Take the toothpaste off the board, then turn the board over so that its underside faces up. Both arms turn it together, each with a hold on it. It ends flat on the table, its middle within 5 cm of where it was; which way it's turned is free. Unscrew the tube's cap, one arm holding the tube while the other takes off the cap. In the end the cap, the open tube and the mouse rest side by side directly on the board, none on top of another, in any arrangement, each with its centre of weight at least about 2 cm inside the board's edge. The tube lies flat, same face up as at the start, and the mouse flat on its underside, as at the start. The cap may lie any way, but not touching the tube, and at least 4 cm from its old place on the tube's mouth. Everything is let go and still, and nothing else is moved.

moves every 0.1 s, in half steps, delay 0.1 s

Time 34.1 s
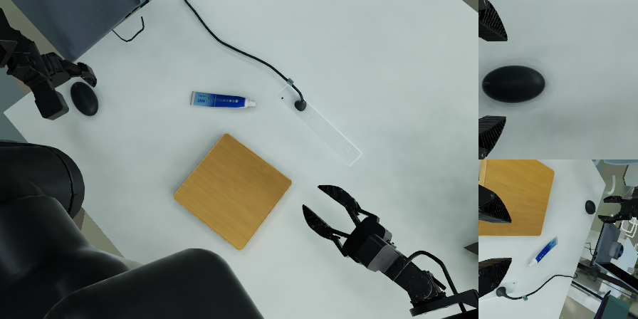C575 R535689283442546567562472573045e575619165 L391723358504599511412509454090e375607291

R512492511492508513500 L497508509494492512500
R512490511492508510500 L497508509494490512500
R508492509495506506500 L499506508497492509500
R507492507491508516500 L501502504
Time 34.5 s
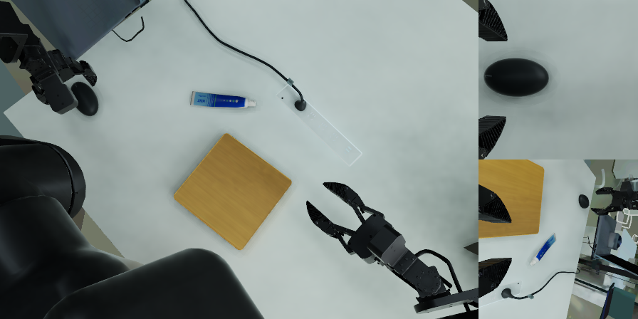C575 R537687284442545568568482571045e575619165 L390724359495600507415499448090e377609293

R510492508484514526500
R509498506489510515500
hold
hold
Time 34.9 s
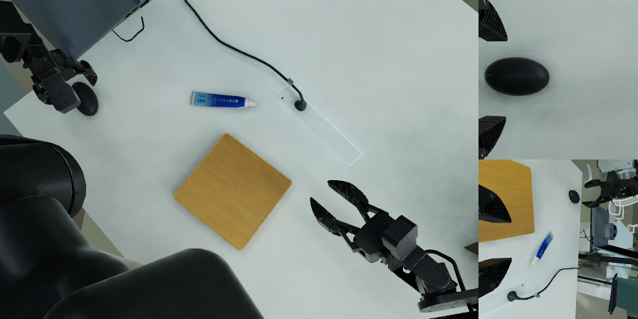C575 R539687285441543568574495567045e575619166 L390724359495600507415499448090e378610294

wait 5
L501530504502504499500
L502560506502506499500
L499548498
L499538498
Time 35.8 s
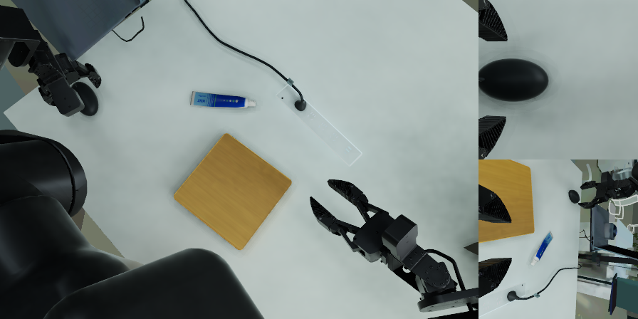C575 R539687285441543568574495567045e575619166 L390732360496600508414500450090e381613297

L497542502
L496530498497500500460
L499510498497500500460
L500502500500500500460
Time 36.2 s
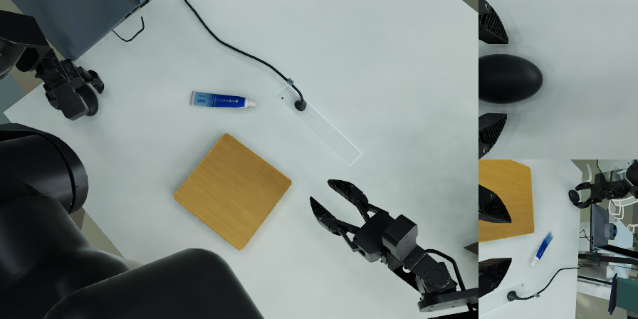C575 R539687285441543568574495567045e575619166 L390737361496600507414500450066e384615299

L500502497500502500474
L499502496500502500481
L497502495498500501481
L497502495498500501481
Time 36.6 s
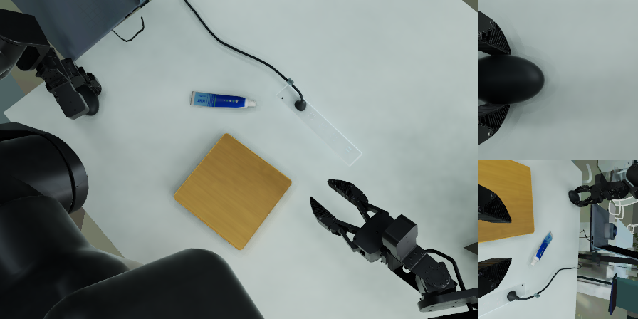C575 R539687285441543568574495567045e575619166 L390737361496600507413500450060e383615299

L499482496
L499460496
L503440500
L502434499
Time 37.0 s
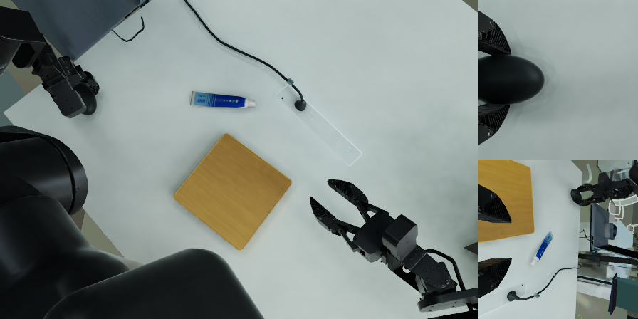C575 R539687285441543568574495567045e575619166 L390730360495600506413499450060e381612297

L500460500
L500486503
hold
hold
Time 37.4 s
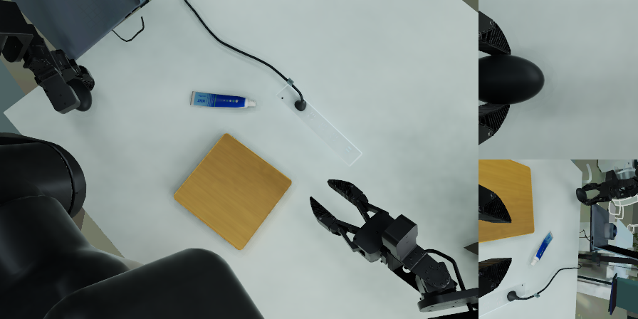C575 R539687285441543568574495567045e575619166 L390725360495600507413499450060e378609295

hold
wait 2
L511490492500516500490
L523482484500532500490
L539480473500536500490
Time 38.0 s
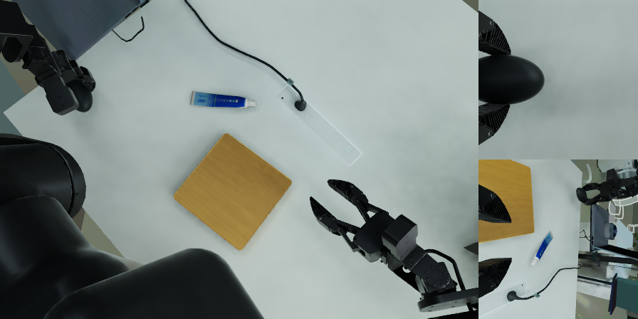C575 R539687285441543568574495567045e575619166 L394723357497600507407500463060e376607294

L550482463500532500490
L545486466500524500490
L544490465500522500490
L551490462500522500490
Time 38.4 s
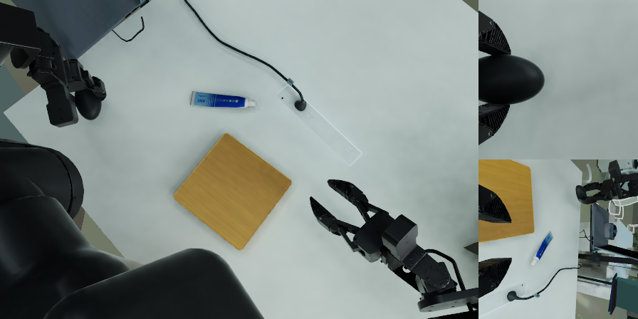C575 R539687285441543568574495567045e575619166 L402720351498600508402500479060e374604292

L557492456500522500490
L538494474502514499490
L537496469500512500490
L547496462501516502490
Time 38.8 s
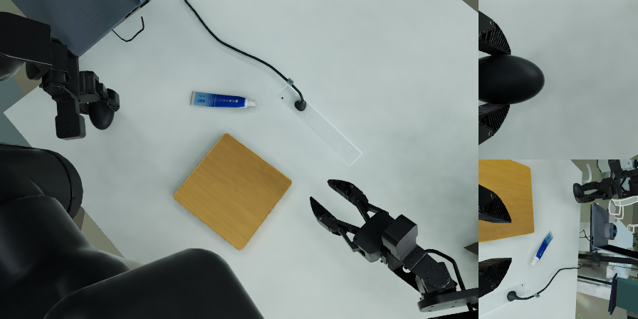C575 R539687285441543568574495567045e575619166 L411719344498600508400499490060e373604289

L560496453500520500490
L537498469500512500490
L537500469499512498490
L547500462500514500490
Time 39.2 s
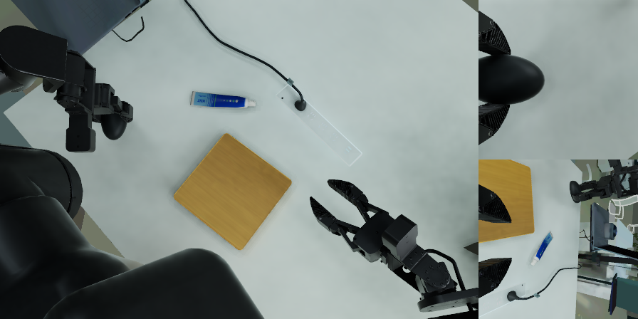C575 R539687285441543568574495567045e575619166 L420718337499600508400499501060e373605288

L560498453500518500490
L543498470502512499490
L541500471500512497490
L551500465500514500490e508506514
